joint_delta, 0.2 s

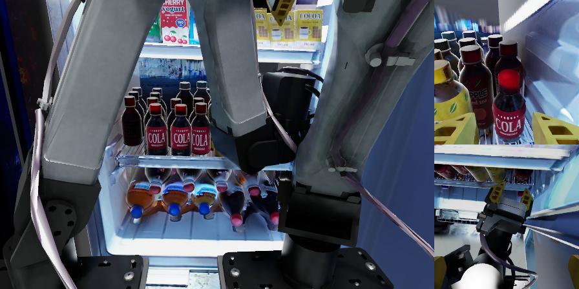R joints -21 62 90 -92 -11 -19, 187 -188 303, 47 3 -88, 2 -100 -2, 93. L joints -66 114 40 70 -47 -2, 291 -198 121, 95 -31 -5, -31 -95 -1, 41. Camera -247 -2 280, 92 -11 -38, -10 -99 5

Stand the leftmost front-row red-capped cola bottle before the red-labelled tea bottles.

done
